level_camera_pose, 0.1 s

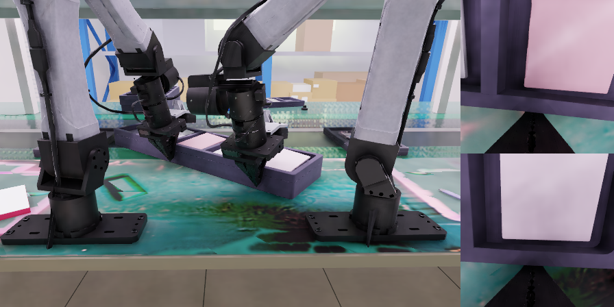R 54 233 534, 17 96 23, 82 -1 -57, 0. L -148 235 688, 16 96 22, 85 -2 -53, 0. Camera 263, 0 32 95, 100 0 0
R513558383517596523582499443000 L463559422516596522585498447000

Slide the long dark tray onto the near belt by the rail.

R517558388515595527586501449000 L467558427515595526587500451000
